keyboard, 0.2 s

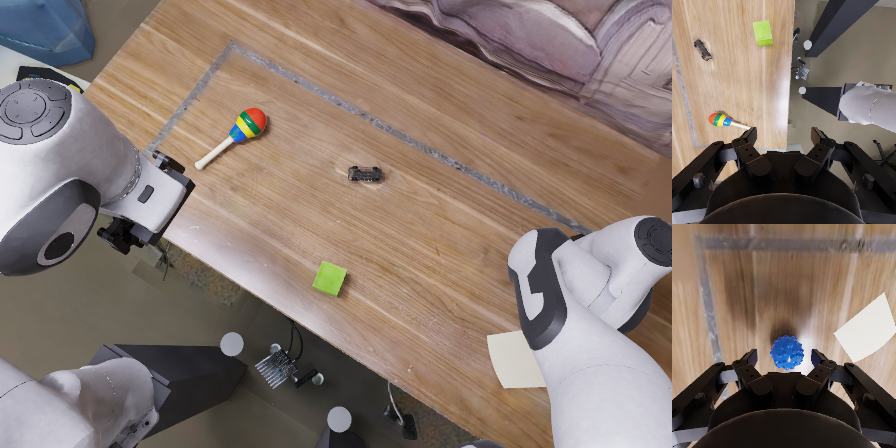R 417 934 136, 0 100 0, -50 0 -87, 85. L -268 696 196, -2 100 0, -49 -1 -87, 85. Camera 992, 0 97 25, 100 0 0

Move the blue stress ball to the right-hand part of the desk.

R> a3 r30 s3 x1
